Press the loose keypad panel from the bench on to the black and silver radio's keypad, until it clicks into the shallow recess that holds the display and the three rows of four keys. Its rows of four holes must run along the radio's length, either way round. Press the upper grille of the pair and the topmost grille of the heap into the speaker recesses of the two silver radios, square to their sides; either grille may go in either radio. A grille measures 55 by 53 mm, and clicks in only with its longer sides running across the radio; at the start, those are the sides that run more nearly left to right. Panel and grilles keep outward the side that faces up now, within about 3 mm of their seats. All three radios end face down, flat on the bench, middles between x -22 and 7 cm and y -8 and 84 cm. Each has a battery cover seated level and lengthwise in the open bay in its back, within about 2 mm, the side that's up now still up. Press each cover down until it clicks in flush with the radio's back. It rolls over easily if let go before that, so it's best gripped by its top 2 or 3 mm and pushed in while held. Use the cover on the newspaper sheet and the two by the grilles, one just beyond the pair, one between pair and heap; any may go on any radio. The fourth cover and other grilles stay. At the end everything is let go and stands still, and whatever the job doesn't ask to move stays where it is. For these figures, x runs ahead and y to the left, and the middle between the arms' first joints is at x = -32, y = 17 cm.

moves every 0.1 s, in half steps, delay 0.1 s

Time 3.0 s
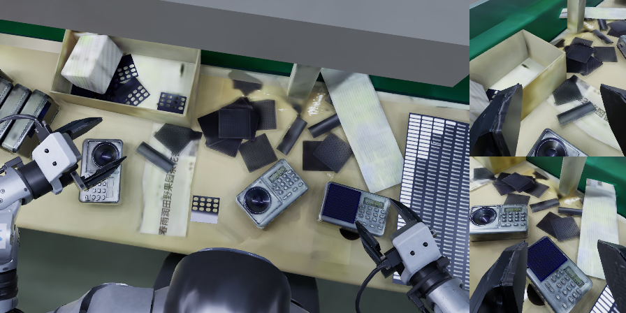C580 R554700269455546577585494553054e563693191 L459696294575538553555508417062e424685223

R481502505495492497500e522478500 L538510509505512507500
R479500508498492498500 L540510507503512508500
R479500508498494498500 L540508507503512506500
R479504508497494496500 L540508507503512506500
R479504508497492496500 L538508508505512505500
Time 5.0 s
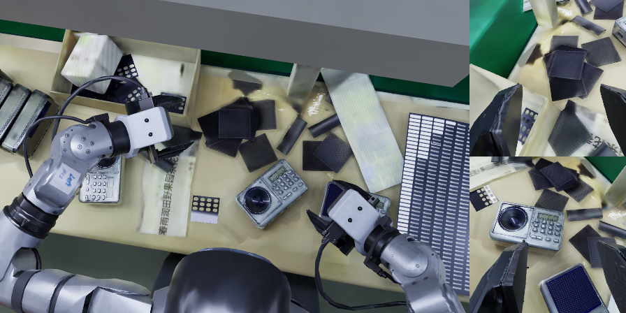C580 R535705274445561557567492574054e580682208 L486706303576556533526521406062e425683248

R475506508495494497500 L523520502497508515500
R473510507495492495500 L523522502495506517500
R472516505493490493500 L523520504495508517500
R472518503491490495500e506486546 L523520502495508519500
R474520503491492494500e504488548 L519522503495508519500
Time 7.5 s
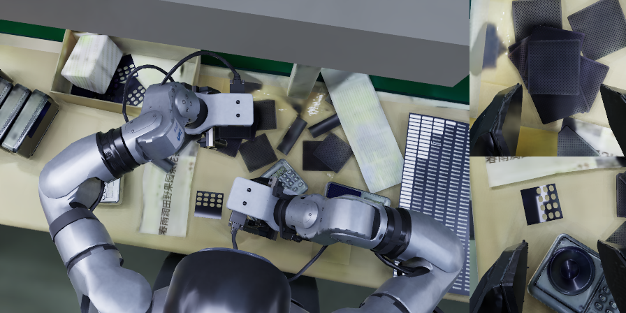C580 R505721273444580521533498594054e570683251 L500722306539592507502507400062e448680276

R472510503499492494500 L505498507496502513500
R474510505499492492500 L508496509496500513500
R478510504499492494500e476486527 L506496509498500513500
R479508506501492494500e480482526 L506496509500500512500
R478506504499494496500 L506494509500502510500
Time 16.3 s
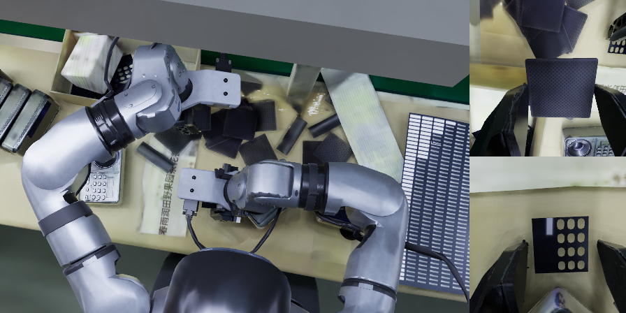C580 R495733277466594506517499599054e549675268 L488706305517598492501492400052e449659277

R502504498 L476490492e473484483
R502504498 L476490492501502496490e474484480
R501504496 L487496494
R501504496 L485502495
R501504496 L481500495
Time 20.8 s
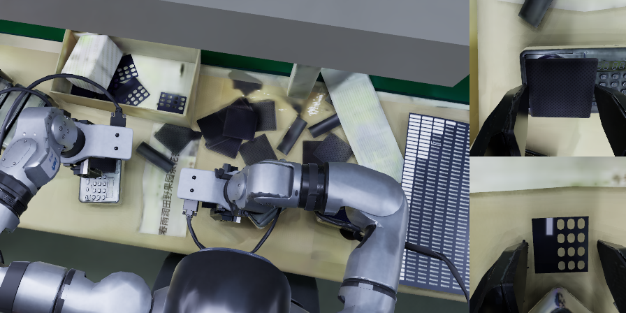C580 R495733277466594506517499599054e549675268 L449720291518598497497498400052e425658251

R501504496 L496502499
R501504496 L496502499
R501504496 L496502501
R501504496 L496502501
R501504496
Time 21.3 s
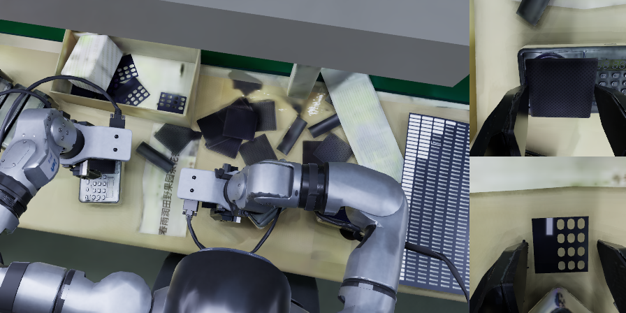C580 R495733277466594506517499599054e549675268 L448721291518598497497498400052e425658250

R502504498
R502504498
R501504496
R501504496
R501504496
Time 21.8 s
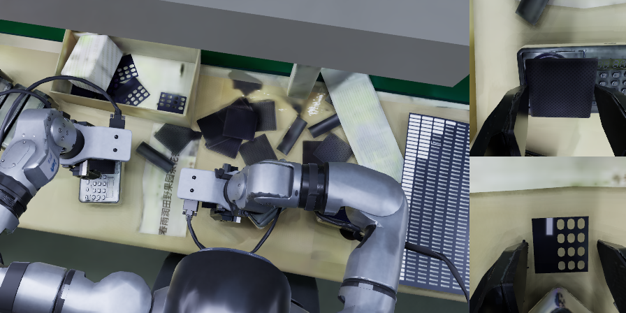C580 R495733277466594506517499599054e549675268 L448721291518598498497498400052e425658250

R501504496
R501504496498502498480 L503504504510500508490
R501504496498502498480 L506508509520500519490
R500496500498502498488 L505508505515500516490
R498488502498500498491 L503504504508500509490
R498476502498500498491 L502502502
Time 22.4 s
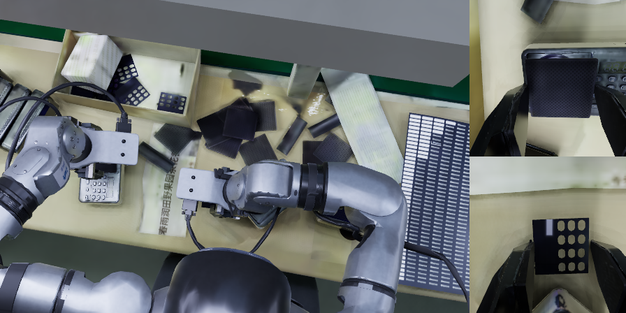C580 R495733277467594506518499598043e549675268 L448722292510599505497506400052e425658250

R495466505500500500491
R492462503 L504502499
R495462505 L504504499
R494462503 L502504500
R505464503 L502504498
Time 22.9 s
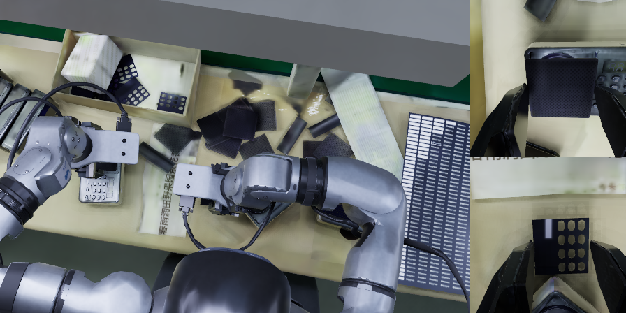C580 R494727278468594506517500599043e548671269 L448722292509599507497507400052e425658250

R515468503 L500504498
R521468502e524466496 L500506498
R522476498e525468493 L500506498
R524484496 L499506496
R525492493 L500506498
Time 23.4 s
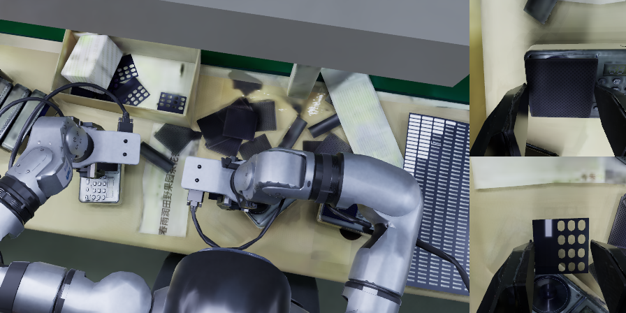C580 R499721279468594507519499598043e552665268 L449723292510599507497507400052e425658251

R520492498 L500506498
R522496500500498502490 L500504498
R524496500
R531496503
R522496500
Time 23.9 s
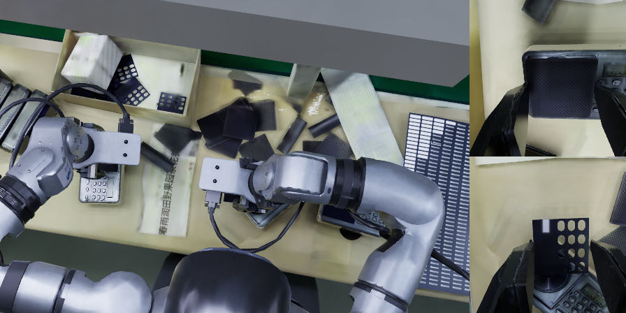C580 R505721278467594505518501598043e558664266 L449723292509599506497507400052e425658251

R522496500 L500500498500500500514
R524498500500498502490 L500498500500500500510
R531498503 L500498498500502500506
R520498500
R522498500500500502490
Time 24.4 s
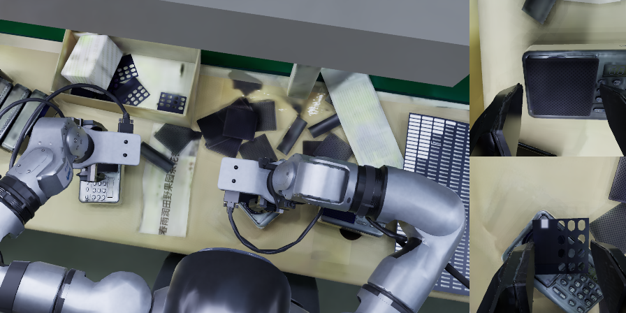C580 R511721278467594505518501598043e564663262 L449723292509599507496507400062e425658251

R524498500
R533498500
R522498500
R524498498500500502490 L500490502494500499500
R524500498 L498480502488500500500
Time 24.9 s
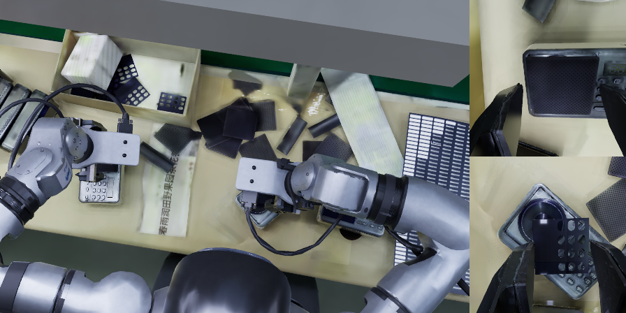C580 R517721278467594504519502598043e569662258 L449723292509599506496506400062e425658251

R530500499 L497474505484500501500
R520498498 L499478506488500500500
R522498498500498502490 L499486506494498501472
R526500497 L501492504500500500472
R532500498500500502490 L501496504502500500484
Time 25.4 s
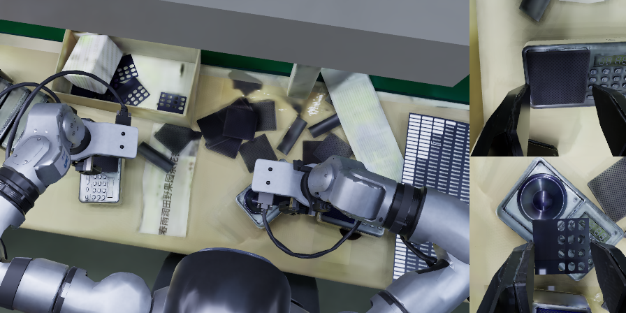C580 R523721277466594503519503598043e573661254 L448719292509600497496497400042e426658252

R524498498 L501498504
R522498498500500500490 L503504504
R524498496 L503510504
R532500496500502500490 L502516502
R526500497 L502516502
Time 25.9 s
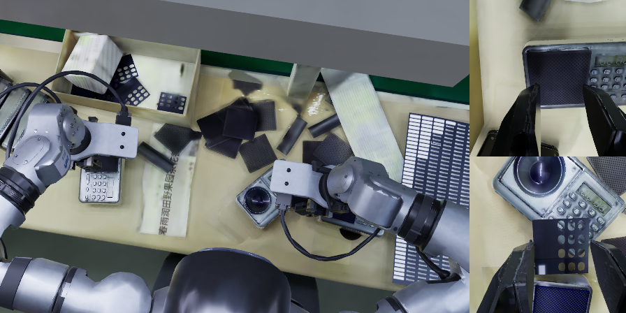C580 R530721276466594503520504598043e577659248 L448720292509600498496498400034e426658253

R524498496 L500514500
R526498495500500502490 L500510500
R532498494 L500510500
R524498498 L502510500
R524498498500500500490 L502508500
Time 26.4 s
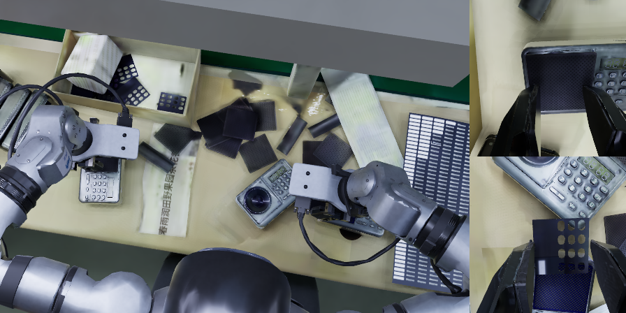C580 R536721274465594503521505598043e579658242 L448722292509600498496498400034e426659253

R528498495498502500490 L502508500
R534498496 L502510500
R526498497 L500510498
R526498497500502500490 L500508498
R530496497 L502508498
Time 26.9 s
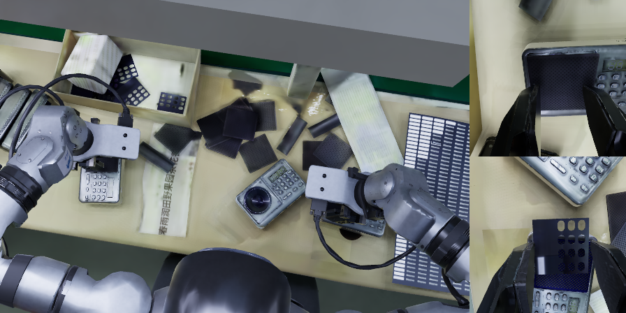C580 R541721273465594502522506597043e581656238 L448723293509600498495499400034e426659253

R536496496500504500490 L502508498
R526496497 L502506498
R526498495500504500490
R526498495
R530496495
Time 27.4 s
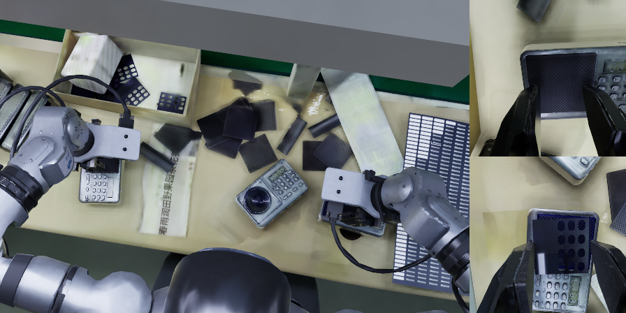C580 R547720272465594502524507597043e582655233 L448724292509600498495498400034e426659254

R528496495502504500490
R520498498
R518498499 L500498500
R518498499 L500494500
R522498496500504498490 L500490500
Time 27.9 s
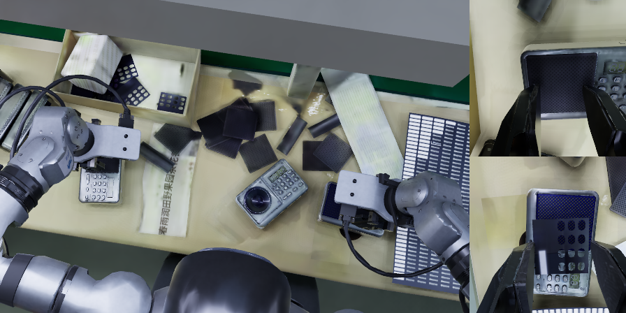C580 R552720271465594503525506597043e582654230 L448724292509600498495498400033e426659254

R520500497 L500488500
R518500497 L500488502
R518500497 L500486502
R518498499500504500490 L501486504
R516498499 L501486504
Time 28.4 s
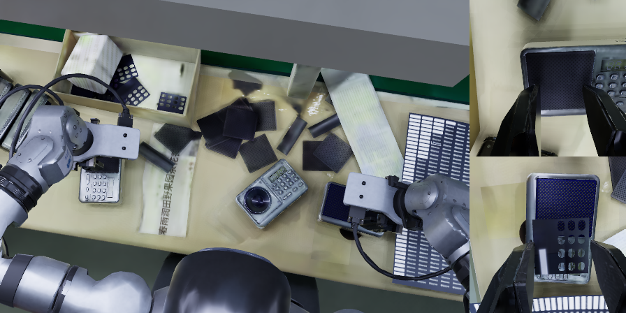C580 R555720270466594503527506596043e582653228 L448723292509600497496498400033e426659253

R514502500502506500490 L501486504502500500540
R512504498 L500484502502500500540
R512506498 L500482502502500500532
R512506500502504498490 L501482504502500500513
R514506500502506498490 L503480504
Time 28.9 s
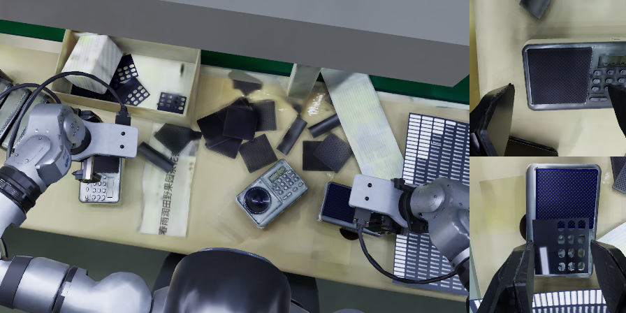C580 R557720269465594504528506596043e582653227 L448721292509600497497497400077e426659253

R514506500502506498490 L503482504
R514506500502506498490 L501482504
R514506500502506498490 L500482502
R512504500 L500484502
R508502501 L503488504
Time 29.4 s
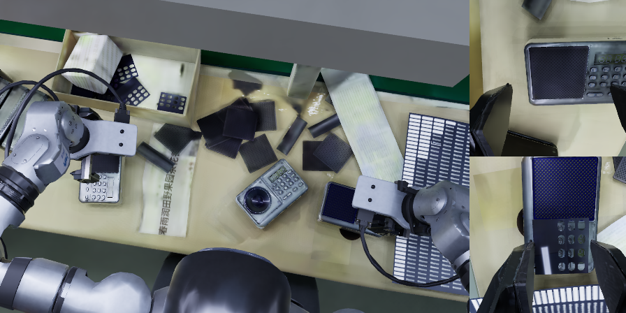C580 R558722269467594505531505595043e582653226 L448718292509600497497497400079e426658253

R506500501 L503492504
R506500501 L503494504
R506500501 L503494504
R506500501 L503494504
R504500501 L502494502
hold
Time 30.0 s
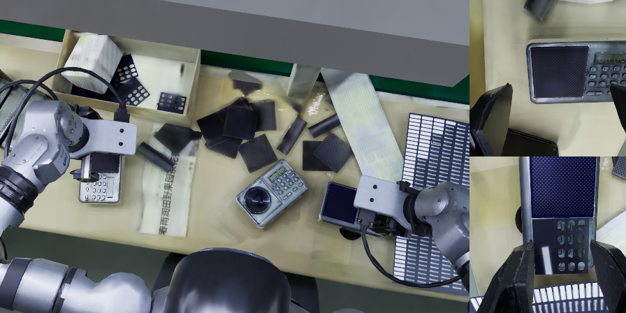C580 R559722269467594506532505595043e582653226 L448718293509600498497498400079e426658252

hold
hold
hold
R503502508502502500490
R504506513504502499490
R502506512
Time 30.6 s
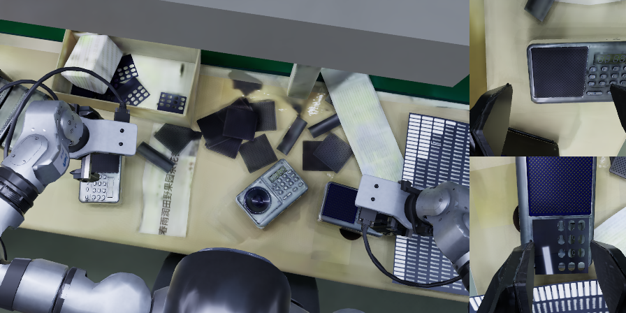C580 R560722270468594507533504594043e583653226 L448717293509600498497498400079e426658252

R499506506
R498508500
R498510500
R498512500
R498514500
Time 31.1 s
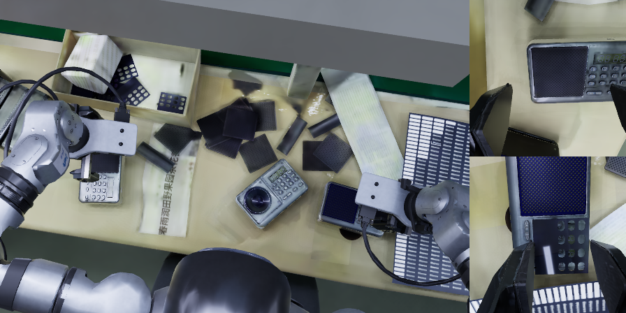C580 R560724271468594508533503594043e583654227 L448717293509600498497498400079e426658252

R500512500
R500510500
R500508500
R500506500
R500502500500500500514
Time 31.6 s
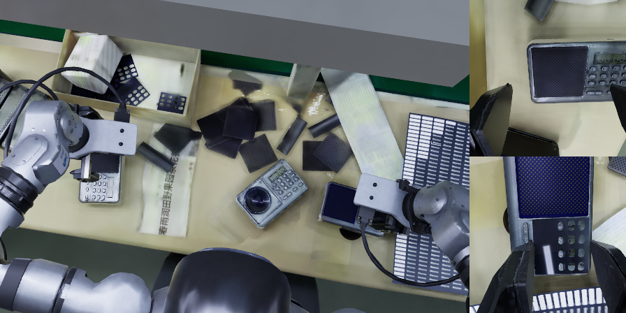C580 R560725271467594508533503594043e583654227 L448717293509600498497498400079e426658252

R500500500500500500510
R500500498500500500507
R499500496
R499492496
R497484496
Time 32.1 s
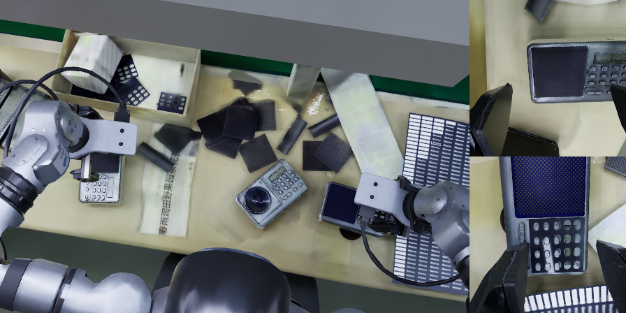C580 R560725271468594509533502594053e583654227 L448717293509600498497498400079e426658252

R497456496
R494430499
R494444499
R491474497
R493494497
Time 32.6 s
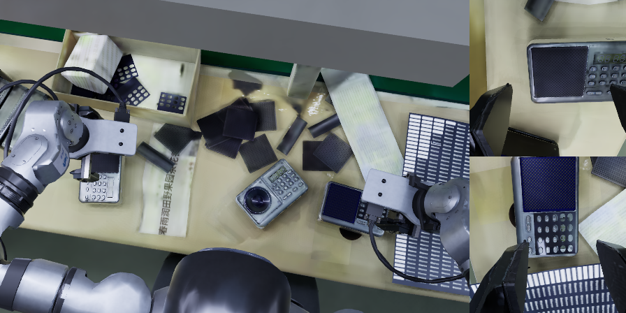C580 R561716271469595510534502594053e582651224 L448717293509600498497498400079e426658252

R494496499
R494496501
R496496501
R496498501
hold
hold
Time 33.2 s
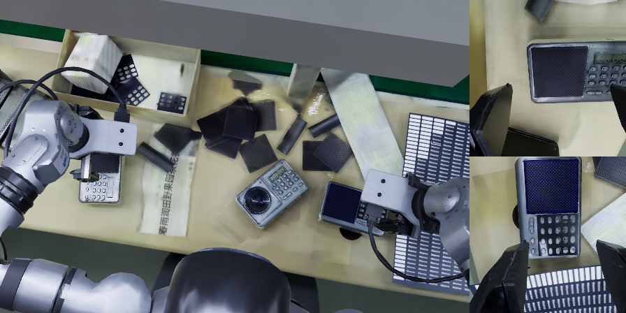C580 R561716271468594509533503594053e582651224 L448717293509600498497498400079e426658252

hold
R491484516501486496511
R481470530503470491511
R486476525503474491506
R502490512501490494500
R509498503
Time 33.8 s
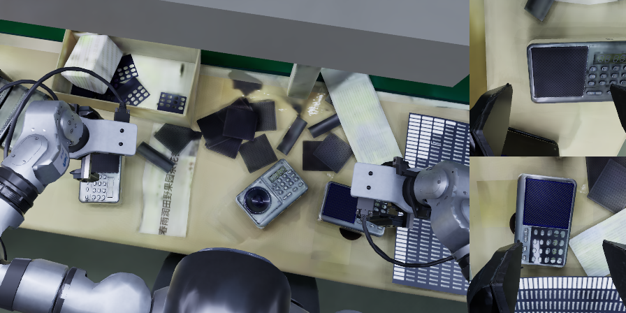C580 R557712274469595505520501598063e582651228 L448717293509600498497498400079e426658252

R507500503
R505500503
R503500504
R502500502
hold
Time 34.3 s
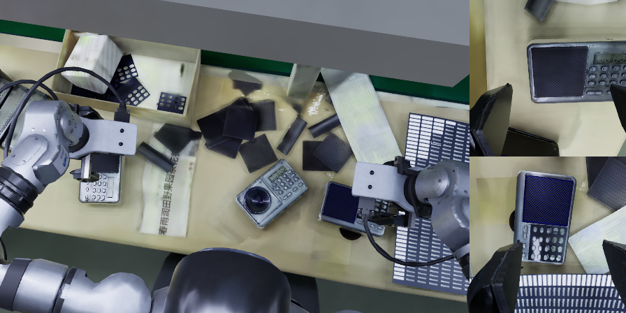C580 R557712274469595505520501598063e582652228 L448717293509600498497498400079e426658252

hold
R501500506502496500500e501502504
R495504519506484497500e501508516
R488508537509468496500e498516535
R480514550513452494500e497526551
R478520559514440489500e491534563
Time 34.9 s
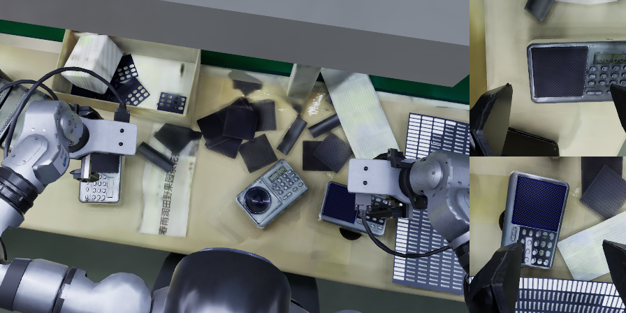C580 R555713279470595505508498600063e582654233 L448717293509600498497498400079e426658252

R474526561516430485500e484542568
R476532557515426481500e478546569
R474540549513426479500e471550566
R481542540508430476500e466550561
R483542531504436475500e463546553
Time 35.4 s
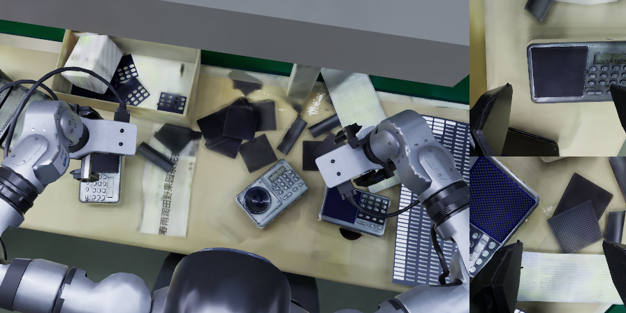C580 R547721290479598499455492589063e577664247 L448717293509600498497498400079e426658252

R486538523502444477500e463540543
R495530515503458481500e471530530
R499520508502472487500e481518518
R501508504501486494500e491508508
R498500502500494498500
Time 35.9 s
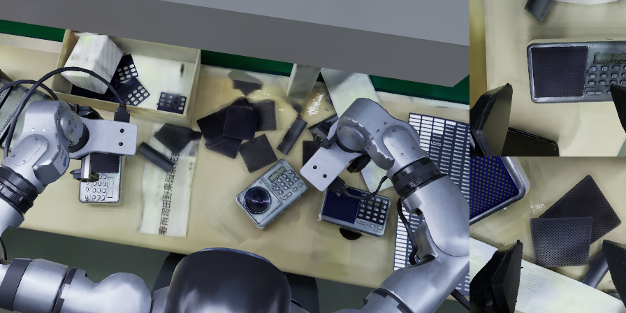C580 R545729293494600495427499569063e571672255 L448717293509600498497498400079e426658252

R496498501
R496498501
R496496501
R494496501
R494496501
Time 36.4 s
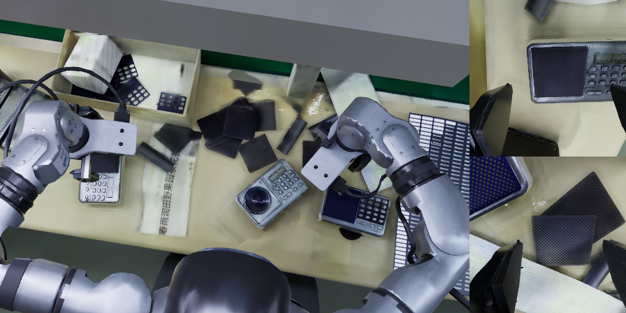C580 R545729293495600495426500568063e570672256 L448717293509600498497498400079e426658252

R496498501
R496498501
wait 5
R500504500502502500500
R502508502
R504512501504504499500
R509514503504506499500
